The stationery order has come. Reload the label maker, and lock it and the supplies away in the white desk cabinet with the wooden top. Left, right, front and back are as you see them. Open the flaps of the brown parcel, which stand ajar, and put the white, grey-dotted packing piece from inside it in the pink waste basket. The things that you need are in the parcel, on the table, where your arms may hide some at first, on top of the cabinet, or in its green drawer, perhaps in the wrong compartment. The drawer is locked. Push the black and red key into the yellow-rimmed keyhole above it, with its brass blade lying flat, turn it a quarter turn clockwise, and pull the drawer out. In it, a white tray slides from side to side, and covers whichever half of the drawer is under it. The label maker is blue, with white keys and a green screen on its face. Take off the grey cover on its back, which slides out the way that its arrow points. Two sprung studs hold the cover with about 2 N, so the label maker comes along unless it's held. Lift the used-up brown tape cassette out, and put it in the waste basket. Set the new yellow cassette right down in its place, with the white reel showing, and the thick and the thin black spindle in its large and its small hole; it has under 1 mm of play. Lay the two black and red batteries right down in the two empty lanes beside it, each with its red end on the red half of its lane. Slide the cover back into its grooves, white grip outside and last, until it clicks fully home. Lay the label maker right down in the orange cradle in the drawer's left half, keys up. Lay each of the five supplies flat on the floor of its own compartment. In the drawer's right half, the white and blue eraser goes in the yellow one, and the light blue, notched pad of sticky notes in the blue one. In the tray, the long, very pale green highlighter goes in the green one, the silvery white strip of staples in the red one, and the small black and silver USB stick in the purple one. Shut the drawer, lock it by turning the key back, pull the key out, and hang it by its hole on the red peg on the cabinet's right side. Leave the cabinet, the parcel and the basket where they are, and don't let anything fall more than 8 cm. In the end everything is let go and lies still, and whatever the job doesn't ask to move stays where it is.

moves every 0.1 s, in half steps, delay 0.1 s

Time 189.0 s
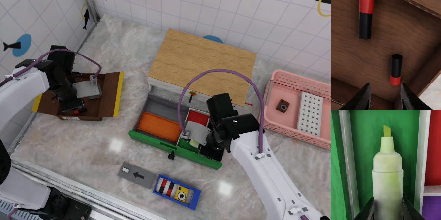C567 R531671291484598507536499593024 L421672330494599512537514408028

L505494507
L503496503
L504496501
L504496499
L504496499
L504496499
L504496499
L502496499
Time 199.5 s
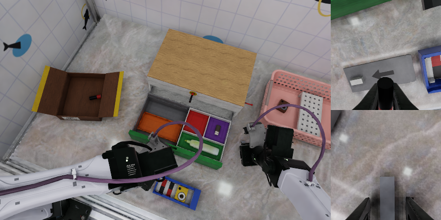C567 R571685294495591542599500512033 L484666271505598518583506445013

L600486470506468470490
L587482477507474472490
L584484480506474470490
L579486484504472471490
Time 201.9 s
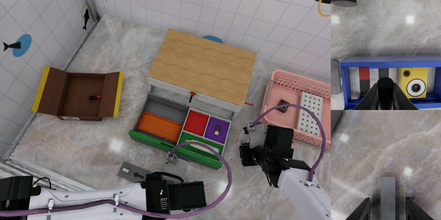C567 R571685294495591542599500512033 L505673260516596521593492465013

L502496499
L502496499
L502496499
L502496499
L502496499
L502496499
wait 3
L503496501
L503496501
L504496501
L504496501
L504496501
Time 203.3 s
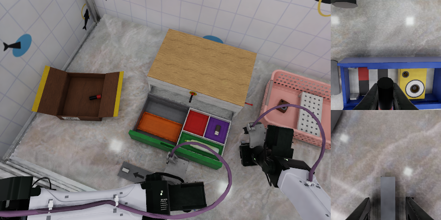C567 R571685294495591542599500512033 L506673260517596522593492465013

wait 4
L496516499499500504490
L491528499499500509490
L491534499498500511490
L489536498498502511490
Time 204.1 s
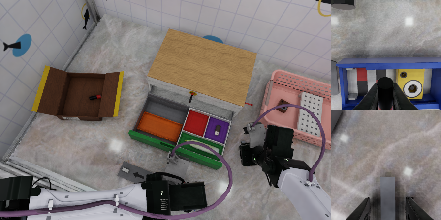C567 R571685294495591542599500512033 L506673260516596522593492465013

L490532497498502511490
L492526495499502509490
L491526493499502509490
L494526489498504507490
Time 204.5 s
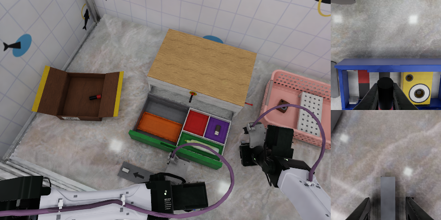C567 R571685294495591542599500512033 L505676260513597522594495465013

L494524489498504507490
L491528493499504509490
L488532496498502511490
L488530496498502511490
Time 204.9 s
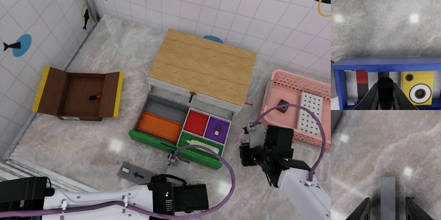C567 R571685294495591542599500512033 L505677259512597522593496465013

L492528496497502510490
L497522497498500507490
L499518496498500507490
L499516496498500507490
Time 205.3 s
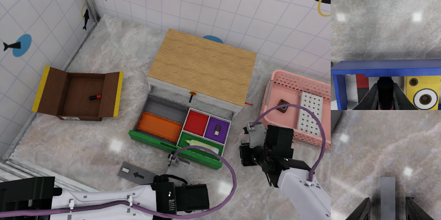C567 R571685294495591542599500512033 L505680259510597522593498465013

L494514496498500505490
L490516495498502507490
L490516495498502507490
L490516495498500507490
L490514495498500507490
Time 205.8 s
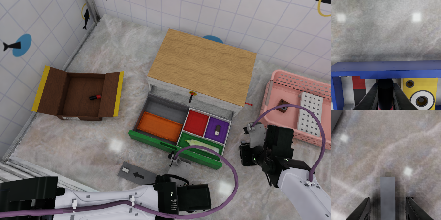C567 R571685294495591542599500512033 L506680259510597521593498464013

L490510497
L492508496
L492508496
L492508496
L492506496
L492506496
L492506496
L492506496
R500500500499500498473 L493506498499500503514
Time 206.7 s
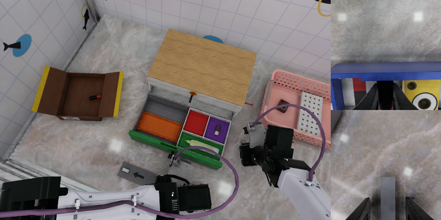C567 R571685294495591542599500512033 L506681259509597522593499464013

R500500500499500498473 L493506498499500503506
R500500500499500498488 L493506498
L498496501
L501492504
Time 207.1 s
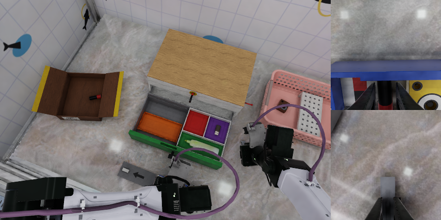C567 R571685294495591542599500512011 L505683258506598521593501464019

L499492504
L501492504
L501490504
L505488502
R503468508508500499490 L511470502500500489500
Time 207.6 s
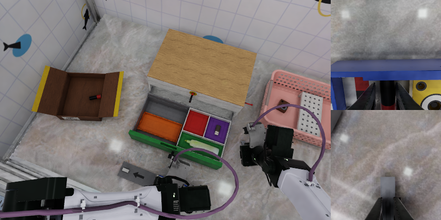C567 R571685294495591542599500512011 L504683258506598520593502464019

R503436514518500498490 L516450503502500482500
R501404521526500497490 L519418506502500471500
R498374529534500494490 L518398508502502465500
R481374530528502496490 L491416527503506478500
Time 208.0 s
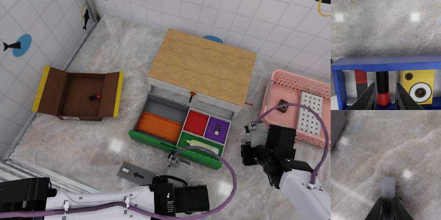C567 R571680296495588546599499512011 L506675258514597521593494464019

R463390528517508500490 L465442545503510490500
R448404525506510504490 L440468558504516505500
R460428512502512506490 L450488544503516509500
R460434508499516504490 L452484539503520509500
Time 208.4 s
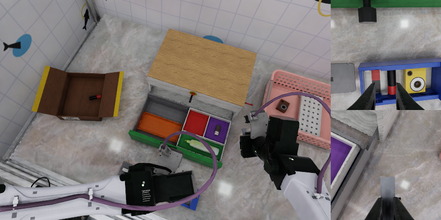C567 R564666302496585553599498512011 L499665266521595522592489462019

R454438508498518505490 L452482543503524509500
R440428516500520506490 L439480554503524509500
R452442513502516506490 L452482543503520508500
R455462510498520505490 L453484541503524508500
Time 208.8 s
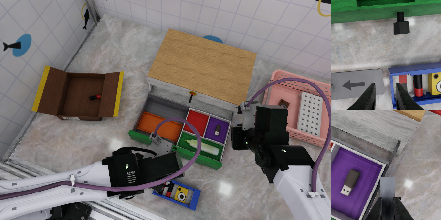C567 R556658304497585553600499507011 L492663272518596522590492457019

R450478510493524505490 L452486543503528508500
R438478518493526505490 L440488556503528509500
R448484515496520506490 L454488544503524508500
R451498511495522504490 L458488543503526508500
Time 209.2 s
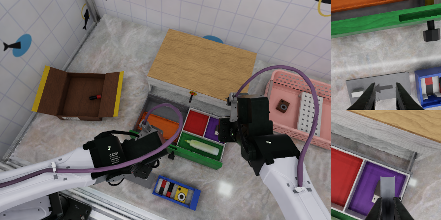C567 R546654307498585552600502501011 L483661280516596522587497451019

R452506513495524504490 L455490546501530508500
R441510524497526503490 L443488559501530508500
R449506517499520503490 L456488544502526506500
R458514513499520503490 L457490541502530506500
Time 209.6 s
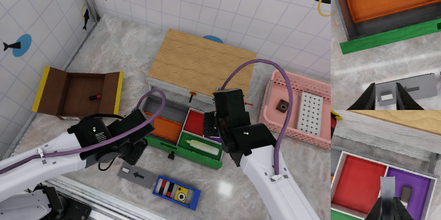C567 R535655310500587549600504493011 L473660290513597521583501444019

R467520514501520502490 L457490545502532506500
R461528521501520502490 L447490560502532506500
R468522516503516501490 L460490549501528504500
R475518513503514501490 L467490548503532503504
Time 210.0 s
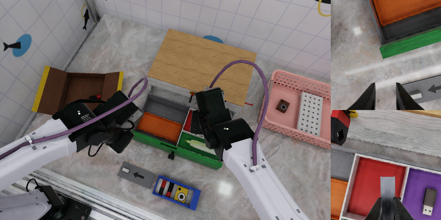C567 R529661311503588547599504487011 L464660298510597520578505437019

R490514512502512499490 L467488555503534501500
R493518515502510499490 L458488571503534503500
R494516513502508499490 L473488561503530501500
R493516509501506497490 L478494561503534501500
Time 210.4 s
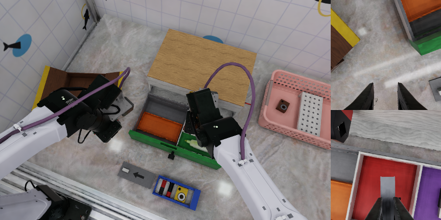C567 R528665312504589545599503484011 L456659305509598519571507430022

R495514510501506497490 L473498565503536501500
R495516510 L462500578503536503500
R497512510501504497490 L475498565503532501500
R497510510 L479500565504534501500
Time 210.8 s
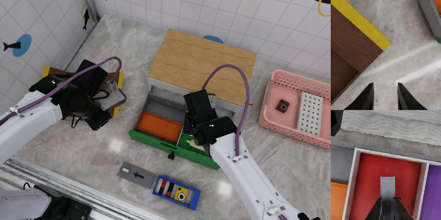C567 R528667312505590543599502483011 L450660313509598517564508423022

R497508510502504499490 L475504571504536501500
R497510510 L464508583504536501500
R497506510 L475506571504530499500
R497506510502504499490 L479510571506534498500
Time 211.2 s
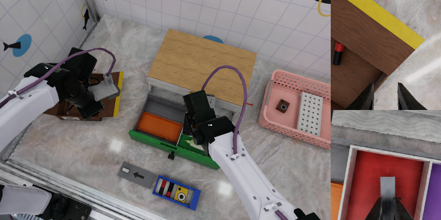C567 R528670312506591542599501483011 L443661321508598515554509416022

R497506510 L479512578508538497500
R497508510 L475516588508538499500
R496504508 L479514578508532499500
R496500508 L489516570509530497506
